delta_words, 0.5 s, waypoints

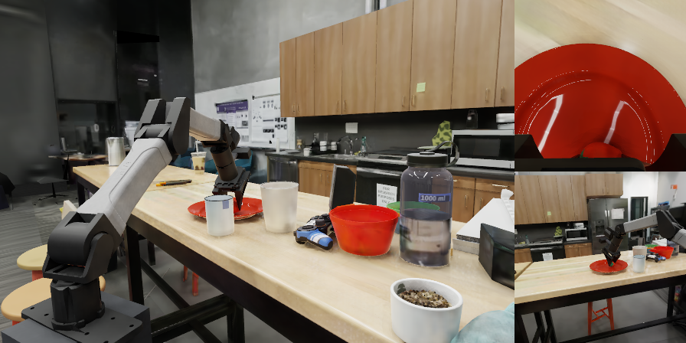R -87 240 1010, 19 85 50, 94 0 -35, 43. Camera 268, 0 13 99, 100 3 0

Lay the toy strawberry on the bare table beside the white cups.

R right 10 up 39 near 34 tipnear 3 close 10
